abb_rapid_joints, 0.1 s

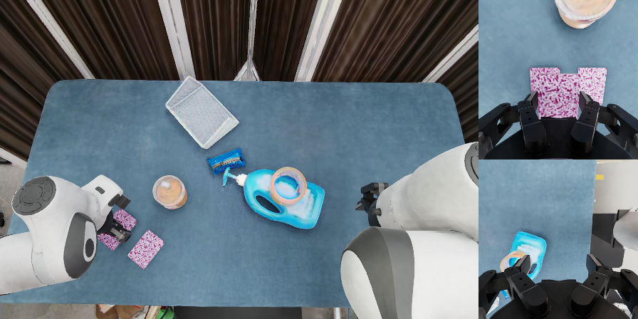R joints 1 -40 -1 -154 0 112 45, 323 -251 295, -3 1 -100, -100 0 3, 85. L joints 15 -7 -4 -162 -1 155 1, 359 321 91, 0 0 -100, -57 -82 0, 59. Camera 245 -24 874, 36 3 -93, 1 -100 -2
T_ROB_R: MoveAbsJ [0.6,-40.5,-0.9,-154.3,0.0,112.3,45.0], vmax, fine, tool0;
T_ROB_R: g_MoveTo 84.9;
T_ROB_L: MoveAbsJ [14.8,-6.8,-4.2,-162.3,-1.0,155.3,1.2], vmax, fine, tool0;
T_ROB_L: g_MoveTo 59.1;

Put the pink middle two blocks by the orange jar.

T_ROB_L: MoveAbsJ [14.8,-6.9,-4.3,-162.3,-1.1,155.3,1.1], vmax, fine, tool0;
T_ROB_L: g_MoveTo 52.6;
